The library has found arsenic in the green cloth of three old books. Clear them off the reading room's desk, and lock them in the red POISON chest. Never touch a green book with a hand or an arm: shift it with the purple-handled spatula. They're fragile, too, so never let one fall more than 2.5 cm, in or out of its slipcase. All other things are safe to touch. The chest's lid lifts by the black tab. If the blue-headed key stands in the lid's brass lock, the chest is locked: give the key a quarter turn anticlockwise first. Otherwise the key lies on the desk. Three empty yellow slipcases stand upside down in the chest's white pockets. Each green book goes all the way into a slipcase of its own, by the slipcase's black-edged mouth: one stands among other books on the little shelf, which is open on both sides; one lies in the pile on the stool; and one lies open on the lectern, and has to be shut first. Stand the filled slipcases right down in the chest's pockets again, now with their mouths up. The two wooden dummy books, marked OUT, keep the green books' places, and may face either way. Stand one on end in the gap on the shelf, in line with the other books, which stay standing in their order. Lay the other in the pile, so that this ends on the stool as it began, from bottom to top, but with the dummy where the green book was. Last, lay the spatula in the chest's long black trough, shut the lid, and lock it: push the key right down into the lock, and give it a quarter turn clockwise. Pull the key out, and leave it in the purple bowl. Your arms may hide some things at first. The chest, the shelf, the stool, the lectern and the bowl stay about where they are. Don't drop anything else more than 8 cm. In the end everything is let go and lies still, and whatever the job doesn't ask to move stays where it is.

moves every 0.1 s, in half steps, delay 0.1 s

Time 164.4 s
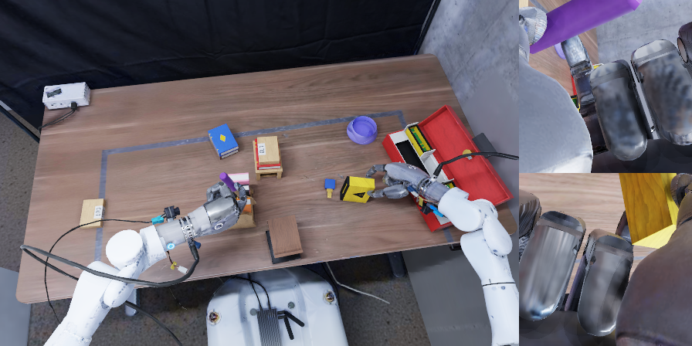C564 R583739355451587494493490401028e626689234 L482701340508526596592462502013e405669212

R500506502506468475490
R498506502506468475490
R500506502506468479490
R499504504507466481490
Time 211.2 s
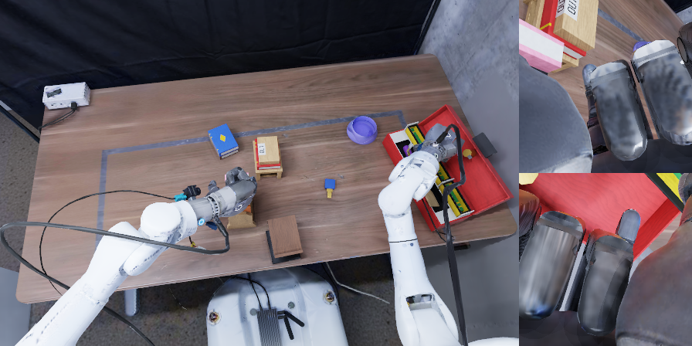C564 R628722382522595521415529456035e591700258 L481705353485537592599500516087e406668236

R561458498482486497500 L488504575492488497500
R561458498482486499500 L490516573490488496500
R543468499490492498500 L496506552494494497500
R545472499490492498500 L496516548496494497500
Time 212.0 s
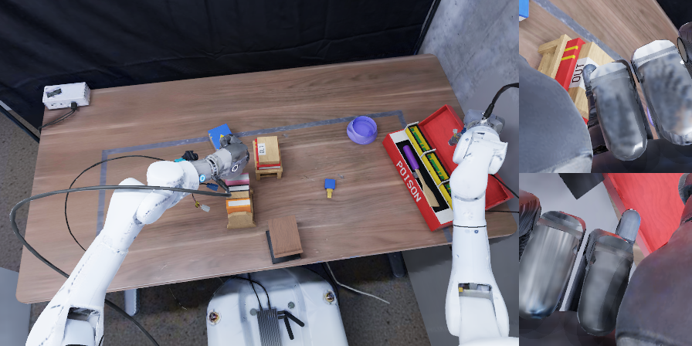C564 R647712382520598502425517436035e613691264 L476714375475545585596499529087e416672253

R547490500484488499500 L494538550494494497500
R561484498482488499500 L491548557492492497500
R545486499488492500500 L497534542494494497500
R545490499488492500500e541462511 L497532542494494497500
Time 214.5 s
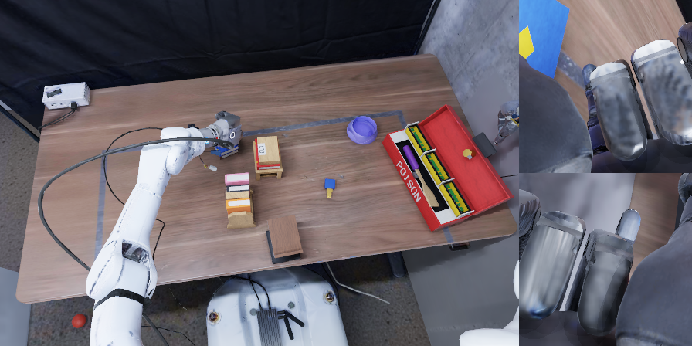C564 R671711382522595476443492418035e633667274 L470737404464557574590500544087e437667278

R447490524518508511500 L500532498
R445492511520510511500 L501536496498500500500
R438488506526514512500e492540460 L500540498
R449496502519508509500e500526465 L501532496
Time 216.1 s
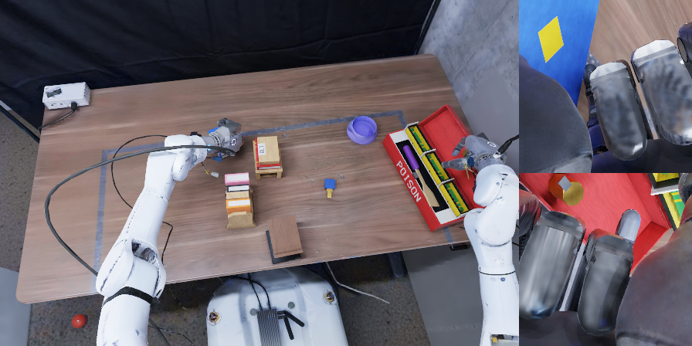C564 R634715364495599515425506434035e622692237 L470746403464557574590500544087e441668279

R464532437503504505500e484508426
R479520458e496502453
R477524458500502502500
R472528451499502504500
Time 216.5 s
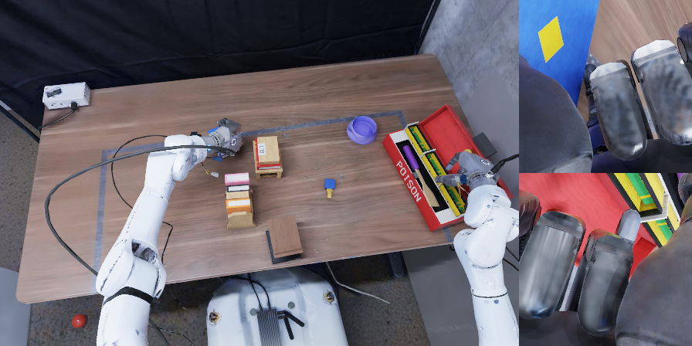C564 R629719355493598518423506436035e618694226 L470746403464557574590500544087e441668279

R462538437499502506500
R476524460
R476528462498502502500
R475530457
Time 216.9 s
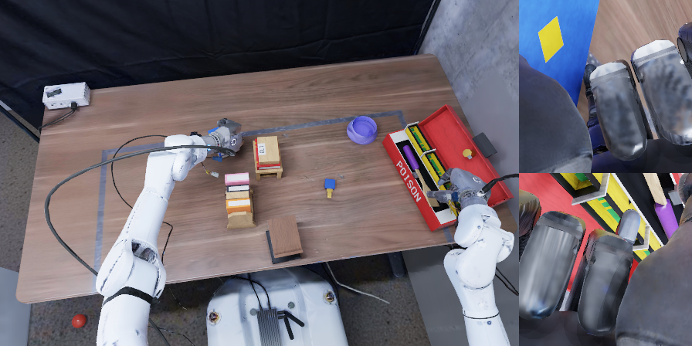C564 R624725346491598518422504437035e615694217 L470746403464557574590500544087e441668279

R467538452495502503500
R476530464
R486526475
R493528483
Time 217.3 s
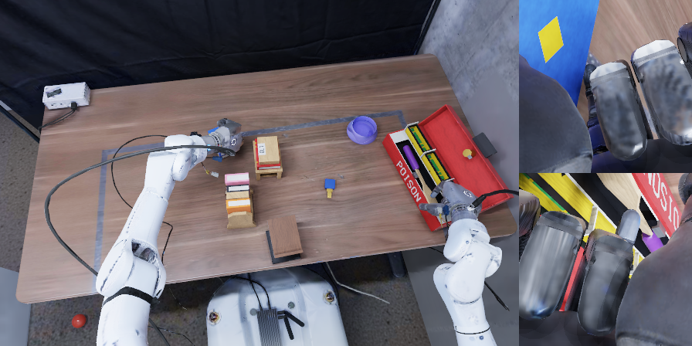C564 R619731339490598516422502438035e612694211 L470746403464557574590500544087e441668279

R494528485496500501500
R494524487
R495518491
R497516491
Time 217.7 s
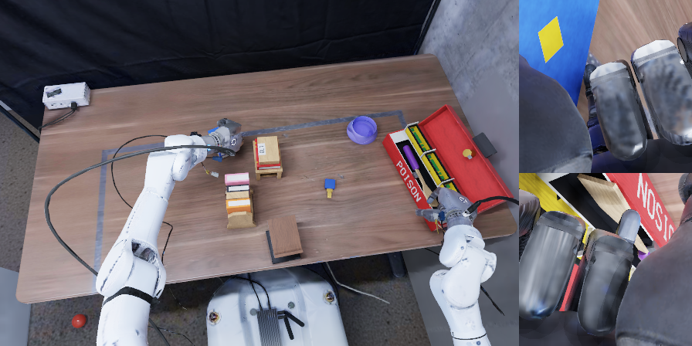C564 R618735337490598515422501438035e610694208 L470746403464557574590500544087e441668279

R497516491
R497516491
R495518491
R497512493
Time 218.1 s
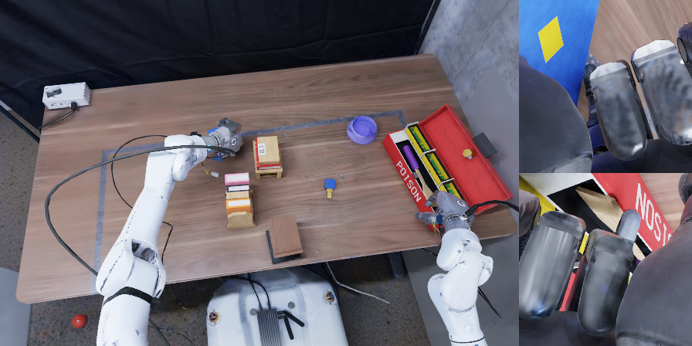C564 R618737336490598515422501438035e609694207 L470746403464557574590500544087e441668279

R499506496
hold
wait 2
R504504501
R508510503
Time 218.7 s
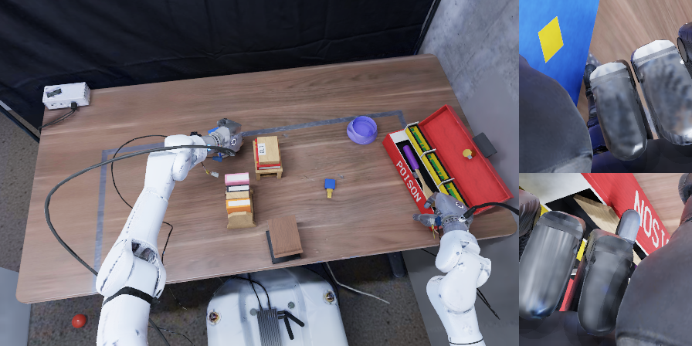C564 R618738335489598515422501438035e609694206 L470746403464557574590500544087e441668279

R510512502498502500500
R510510502
R511506506
R513504506
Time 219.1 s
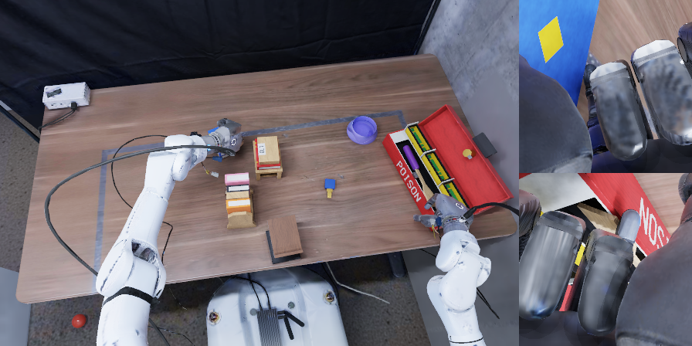C564 R619741335489599514421500438035e609694207 L470746403464557574590500544087e441668279

R515502507
R515500507
R517500509
R517498509
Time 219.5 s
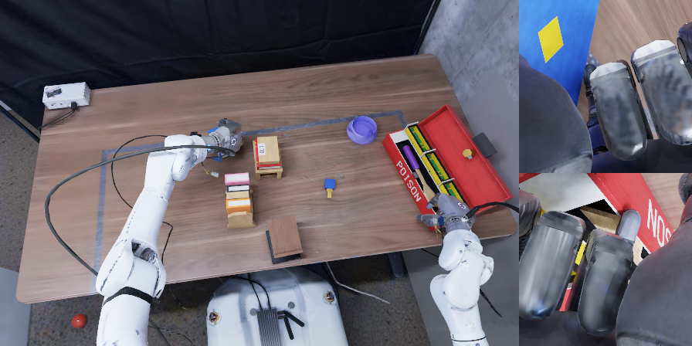C564 R621742336489598514422500438035e609694207 L470746403464557574590500544087e441668279

R519502507
R500500500
R500500500500500500500
R496500501
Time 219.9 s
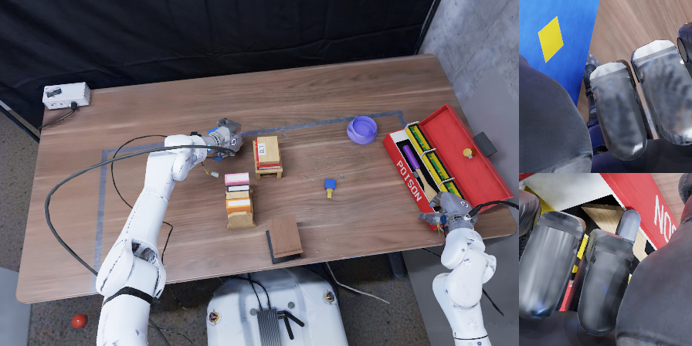C564 R622741337489598514421500438035e610694208 L470746403464557574590500544087e441668279

hold
hold
hold
R502474500 L498500502498498500460
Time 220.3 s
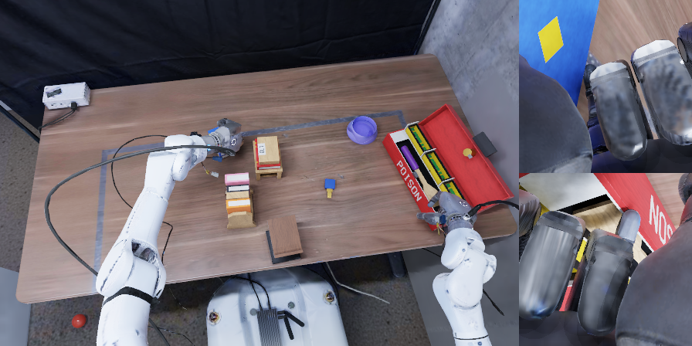C564 R622741337489598514422500438035e610694208 L470746403464557574590500544087e441668279

R504446503 L498500502498498500460
R516430523502498490500 L500500502500498500460
R526432539501496482500 L502500500500500500460
R517458529502498488500 L502498500500500498460
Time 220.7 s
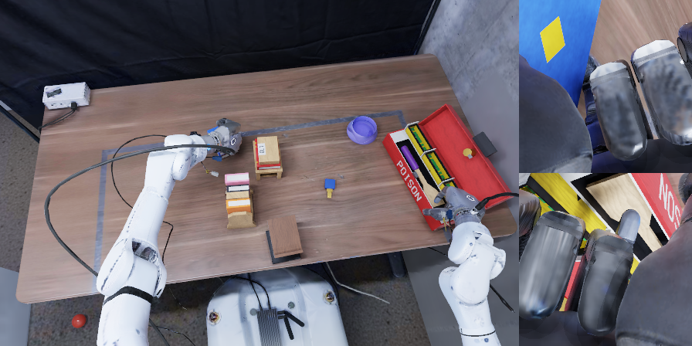C564 R625733338493599512422502437035e614693211 L469746404463558573589500545064e441668279

R521468534500496488500 L502492500500500498460
R534470540497496481500 L498486500
R543460550500494478500 L498484500
R543462546497494479500 L500472498
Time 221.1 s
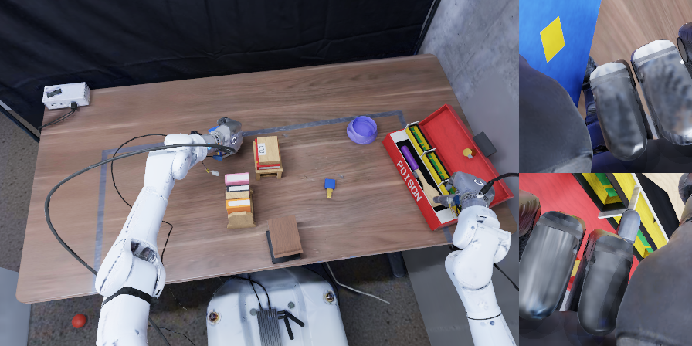C564 R630726345504599511425511435035e620692219 L470744404464558573590499544064e440668279

R550462543495496481500 L507460495500502502490
R553460545497496479500 L511450496
R556462544497494481500 L520442491500506500490
R556466540492494485500 L531436487502508500490
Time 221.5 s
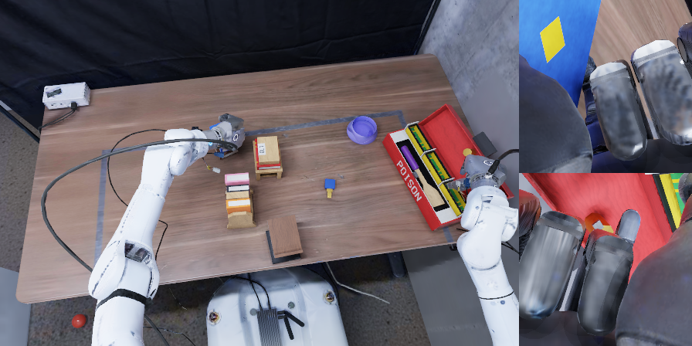C564 R640719353517598509430518432035e627688228 L472737402465558573590500543064e437667278

R561464538492494487500 L535434485502510500490
R560466540494494489500 L541442482502510500490
R561472538493494491500e536460538 L544448479502510500490
R561474538491494492500e536458540 L550448478502512500490
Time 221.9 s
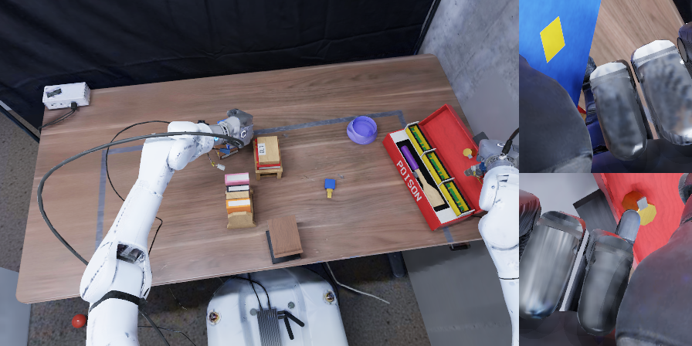C564 R652714361526597503435520426036e634682237 L482724398471558576593500536064e434666277

R542480527495496493500 L533466483500508500490
R540486531494496497500 L537472484500508500490
R544492540490494500500 L548472478502512500490
R557486550490494498500 L565468472502514500490
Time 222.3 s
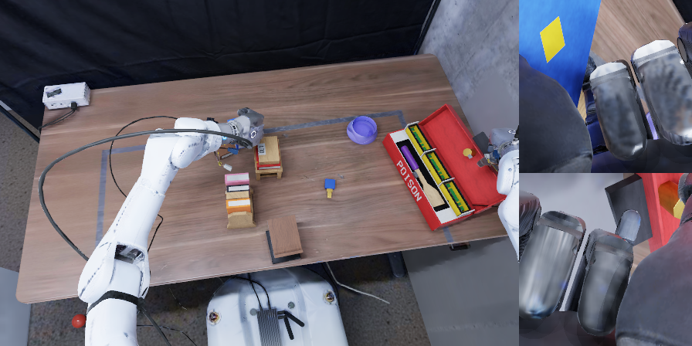C564 R660712367528596499439517423036e638676243 L489719394475558577595500531064e434666277

R537488534494496499500 L544480481500510500490
R532500538491494503500 L544494481500510500490
R535508548489492504500 L548502478500510500490
R542502552491494505500 L555504475500512500490
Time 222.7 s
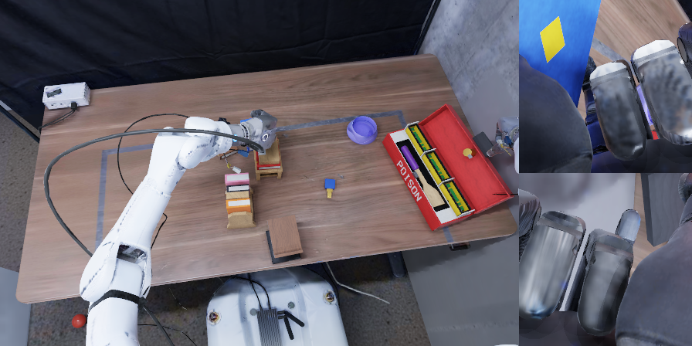C564 R668712374527596494443511419036e640671252 L498716390481558579597500524064e435666277

R528500539493494503500 L540506480500510500490
R513498520 L527514486500506500490
R503498509 L520522491500504500490
L520526491
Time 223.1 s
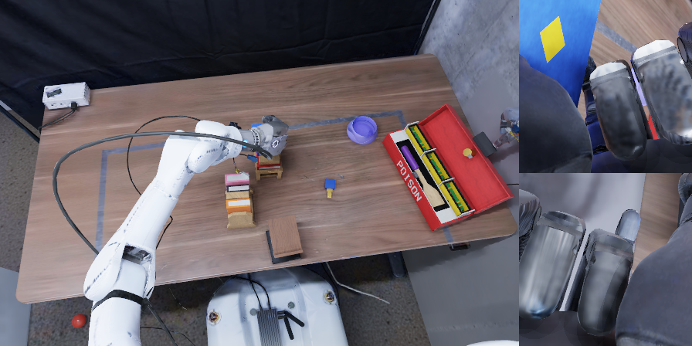C564 R673712380526596491445507417036e640666260 L505718387486558580598500518064e436667277

L513520492500504500490
L505518497
L500518500
L496520501
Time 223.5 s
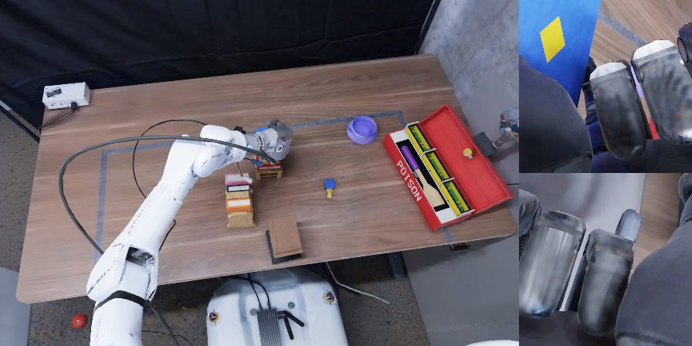C564 R672712380526596491445507417036e640666260 L508721386488558581599499516064e437668277

L498520498
L498518498
L498518500
L498512500
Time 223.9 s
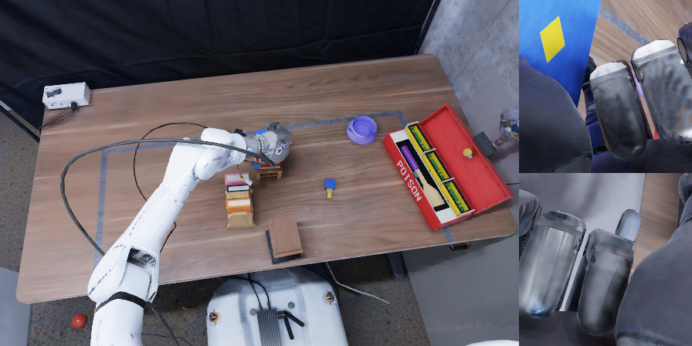C564 R672712380526596491445507417036e640666260 L507724386487558581599499516064e437669276

L498506500
hold
hold
R496506501499500506513 L500502500500498500527
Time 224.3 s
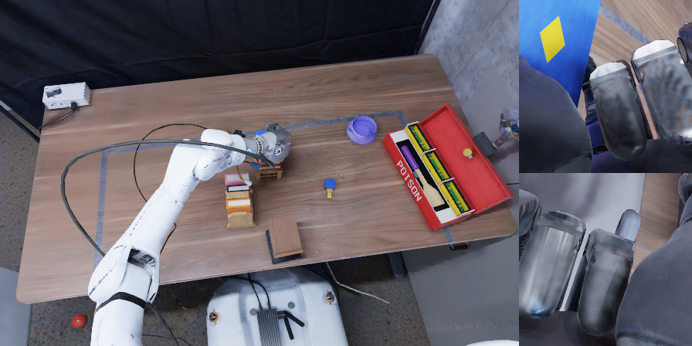C564 R672712380526596491445507417036e640666260 L507725386487558581599499516064e437669276

R492514501498502512513 L500502500500498500527
R494522499495502515507 L502496498500500500522
R492528499495500517500 L502490500500500500505
R492532499495500519500 L498476502
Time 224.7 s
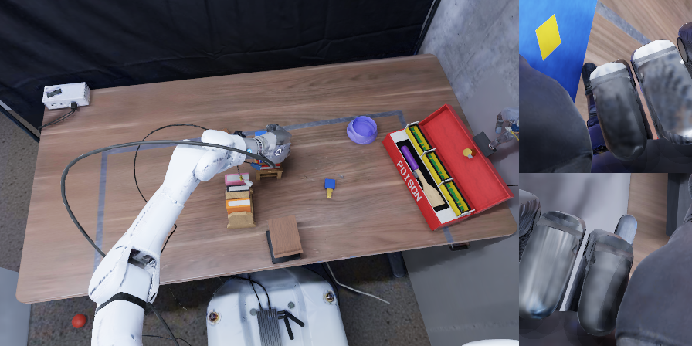C564 R671715381517598489445500417047e639666262 L507725386487558580599500516085e437669276

R492534497492502521500 L495460505
R490526496493502515500 L477452518501504504500
R488516496496502510500 L456450531503506507500
R487504496500500502500 L434458542503502509500
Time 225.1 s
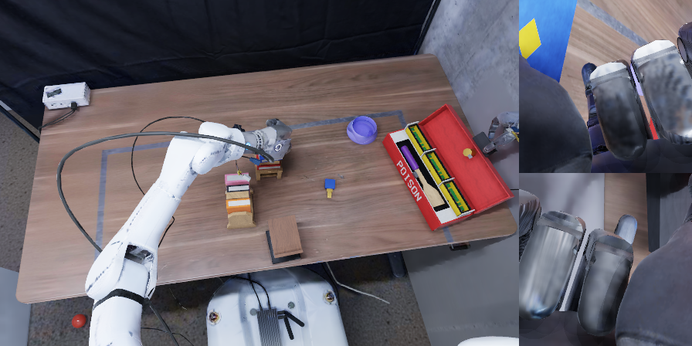C564 R669720380507599485445491417047e638666265 L506718387489558581599500514085e436666278

R487498494502500498500 L426464543503500509500
R489494494503500494500 L431470539503500509500
R485494491503500492500 L429468537503496507500
R481490491504500490500 L428468533501492504500
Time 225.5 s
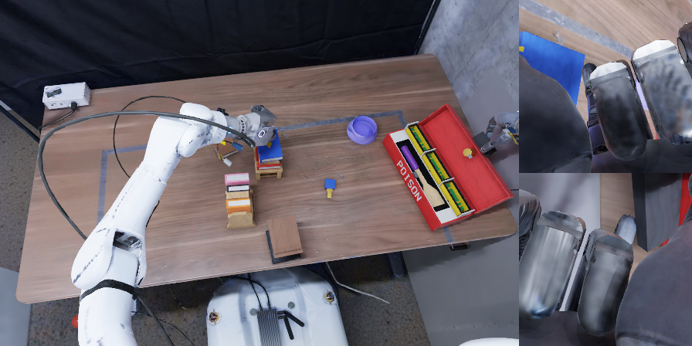C564 R667719380509599487444494417047e638667263 L495712393488557582599504512085e433658282

R477490490503500492500 L428472529501492504500
R469488489506500489500 L427496526502484502500
R462484486507498483500 L425518526502478500500
R466490486504498487500 L445526515500482498500
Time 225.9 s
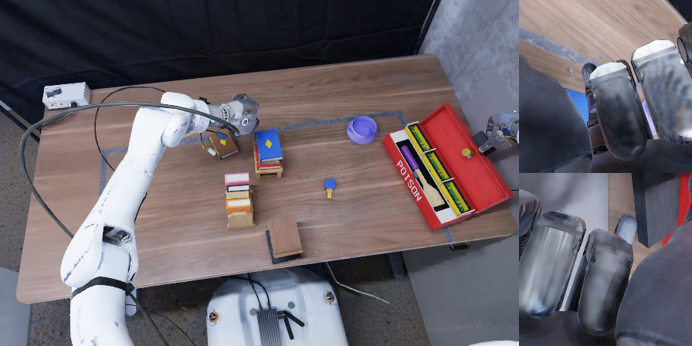C564 R663715378517598491443503418047e638670258 L482708399481555581598506519085e431654282

R464496486504498488500 L460548508498484498500
R460496485506498487500 L468562507499482496500
R456496485506498487500 L471576503497480495500
R458500483504498487500e504502476 L482580501497484495500
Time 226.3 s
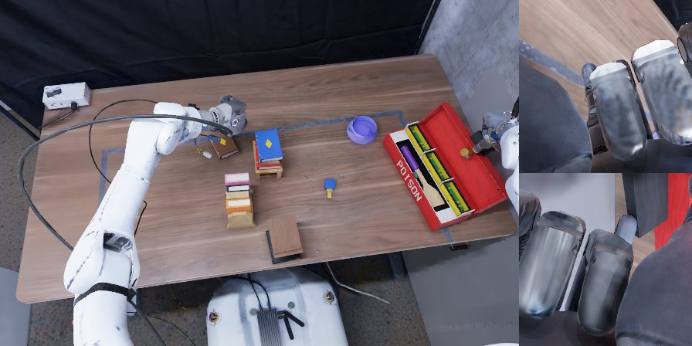C564 R657711377527596496445513418048e638672253 L474716402472555579595504531085e431659280

R460500483505498485500e506500479 L488582502499486496500
R460500483507498483500 L488584502499486496500
R458504483507498485500 L488586502497486495500
R456508483504498487500 L489584502497486495500
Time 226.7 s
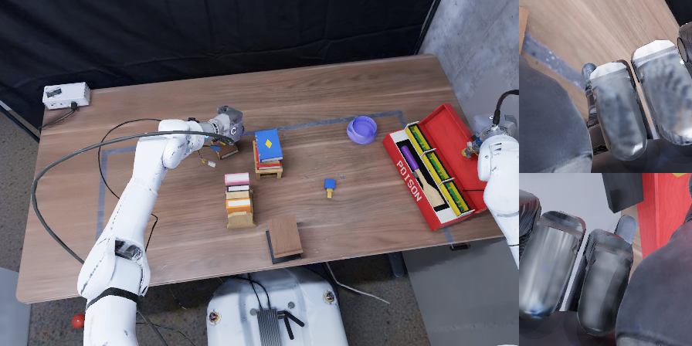C564 R650710374538592502447523419048e639673250 L471731403466556575591501540085e435665278

R456510485504498487500 L491582503496488497500
R448512483507498483500 L498556498498494498500
R443518478509498479500 L503526496
R437528477508496477500 L500504498
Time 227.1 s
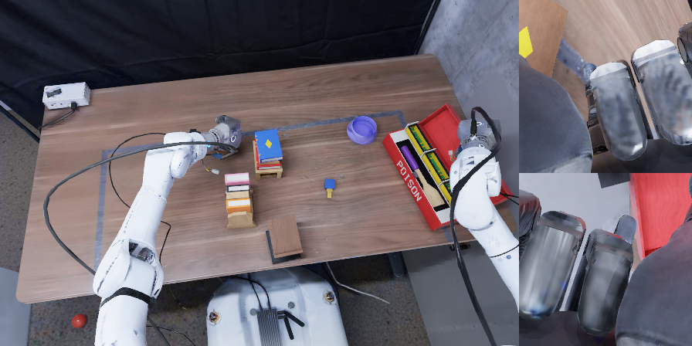C564 R641709372551585508452537421048e637676248 L470743404463558573589499546085e440668278

R437536477508496479500e480524499
R438540480508496479500
R442540480508496477500 L496502499
R446550481508496477500
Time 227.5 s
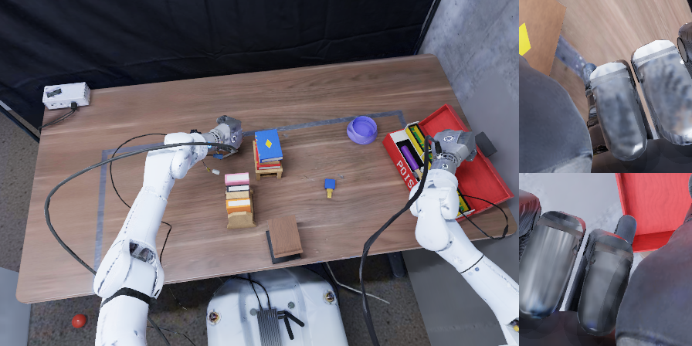C564 R631714368565574516461551423048e631682247 L470743404463558573589499546085e440668278

R450552482508498477500
R456558483508498477500e438554480
R460558485508496477500e435552479
R470560485506498479500
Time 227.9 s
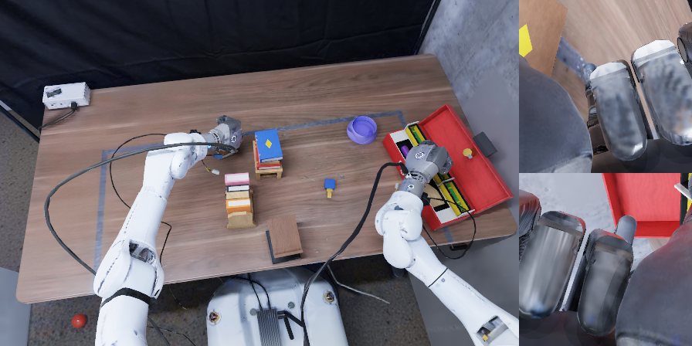C564 R623721366576562522471561426048e623690246 L470743404463558573589499546085e440668278

R478554486505498481500
R485540493504498487500
R488532496504500488500
R492524497504500490500
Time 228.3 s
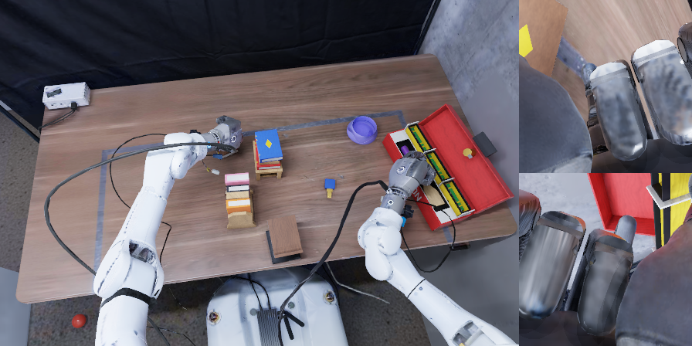C564 R619729364582551526480567429048e614696244 L469743404463558573589499546085e440668278

R492524497501498492500
R494516497503500492500
R494514497503500492500
R496516499501500494500
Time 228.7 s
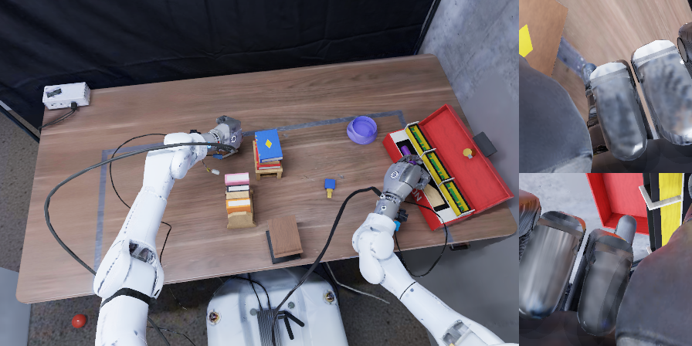C564 R618733364585545527485570430048e610698244 L469743404463558573589499546085e440668278

R498518498501500494500
R496516499503498494500
R496510499
R498504498
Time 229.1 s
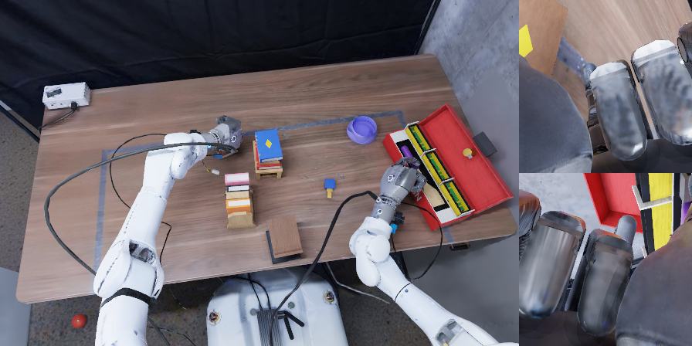C564 R618736363587541528489572431048e607699245 L469743404463558573589499546085e440668278

hold
hold
hold
R513476506501508508489 L500512500
R530452515499514516489 L500522500500502502500
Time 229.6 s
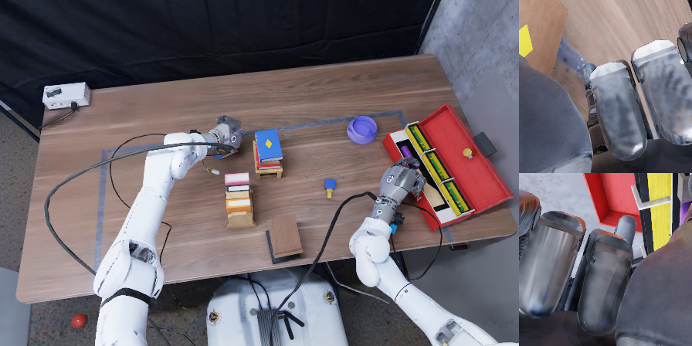C564 R618736363586543526486571431045e608699246 L469743404462557573589499546085e440668278

R541432523501514518495 L502530498
R530448517502510511500 L506518499
R530452517500508514500 L506518499500504498500
R537452520496510522500 L506524501
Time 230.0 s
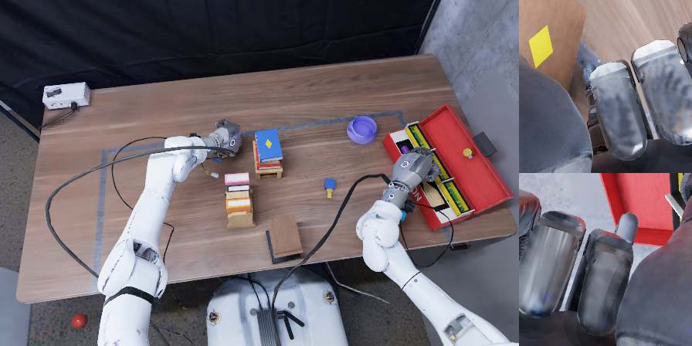C564 R624727367583553519473567431039e612696248 L469748404463557573589500545085e442668279

R544434526498512522500e516488511 L502530498500504500500
R548436528494510523500e516488511 L506516499
R555444525491508529500 L508504501
R549450520496506522500 L508496503
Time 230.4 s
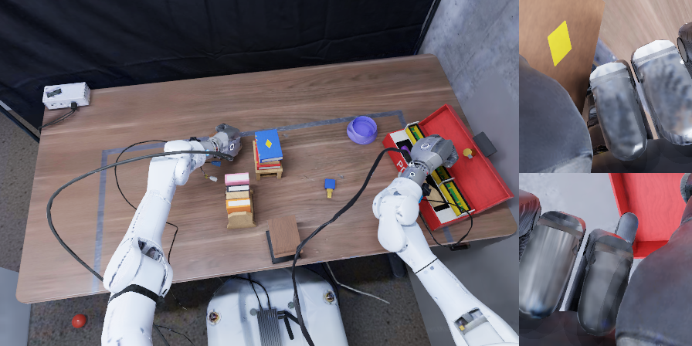C564 R633718371573568510457556429039e617693250 L468752403464558574590500544085e444668280

R551452523494504523500 L506496503
R559466524485504530500 L506498503
R549460520493504517500e513486518 L506498503
R552464519493502517500e512486516 L504498501
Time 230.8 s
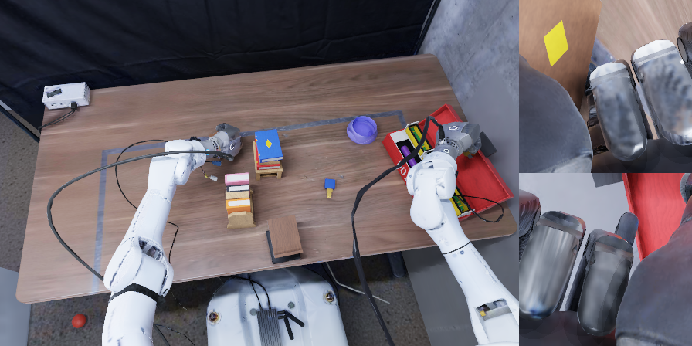C564 R642710376561579503447544427039e624687255 L469752403465558574590500543085e444668280

R556488517483498530500
R584474520481500529500
R590474519479500529500
R561484512489500516500
